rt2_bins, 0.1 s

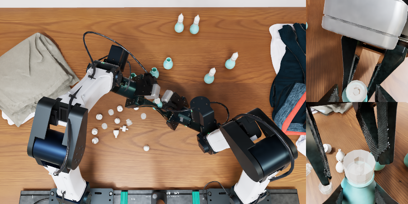R 308 5 68, 49 79 -37, 85 -52 -1, 27. L 310 16 111, -15 -80 -58, -98 18 0, 38. Camera 24 30 908, 33 -1 -94, 0 -100 1

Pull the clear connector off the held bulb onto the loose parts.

0 128 128 128 128 128 128 211 128 128 128 129 128 128 152
